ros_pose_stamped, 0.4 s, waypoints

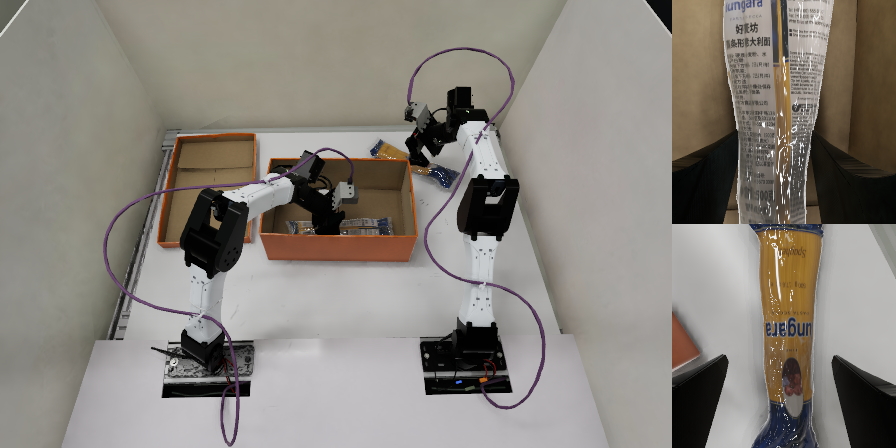R 578 -251 94, 42 55 -72, 84 -53 9, 84. L 344 -9 46, -11 -73 -67, -99 0 16, 54. Camera -165 4 933, 51 -1 -86, -2 -100 0
right_pose: {position: {x: 0.5777, y: -0.2511, z: 0.0940}, orientation: {x: -0.804, y: -0.462, z: -0.346, w: 0.145}}
right_gripper: {position: 0.0841}
left_pose: {position: {x: 0.3442, y: -0.0085, z: 0.0458}, orientation: {x: 0.669, y: -0.623, z: 0.230, w: 0.335}}
left_gripper: {position: 0.0543}

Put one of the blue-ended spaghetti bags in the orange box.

right_pose: {position: {x: 0.5774, y: -0.2518, z: 0.0944}, orientation: {x: -0.803, y: -0.462, z: -0.347, w: 0.145}}
right_gripper: {position: 0.0847}
left_pose: {position: {x: 0.3194, y: -0.0017, z: 0.0297}, orientation: {x: 0.680, y: -0.619, z: 0.184, w: 0.348}}
left_gripper: {position: 0.0676}
